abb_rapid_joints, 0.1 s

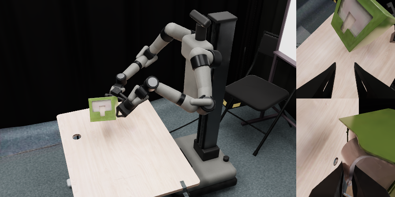R joints -24 34 -40 -92 -57 -18 -11, 549 -6 118, 58 71 -40, 22 34 92, 13. L joints -21 47 -4 -127 7 70 -63, 519 194 241, 38 -47 -80, -78 -63 0, 39. Camera 846 1495 1245, -28 -77 -56, -94 34 0
T_ROB_R: MoveAbsJ [-23.8,33.7,-40.0,-91.8,-57.3,-18.4,-11.2], vmax, fine, tool0;
T_ROB_R: g_MoveTo 13.3;
T_ROB_L: MoveAbsJ [-20.7,46.6,-4.0,-126.7,6.8,70.1,-62.5], vmax, fine, tool0;
T_ROB_L: g_MoveTo 38.6;

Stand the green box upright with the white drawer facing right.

T_ROB_R: MoveAbsJ [-29.3,37.3,-41.1,-84.8,-68.6,-29.8,-8.5], vmax, fine, tool0;
T_ROB_R: g_MoveTo 0.0;
T_ROB_L: g_MoveTo 40.2;
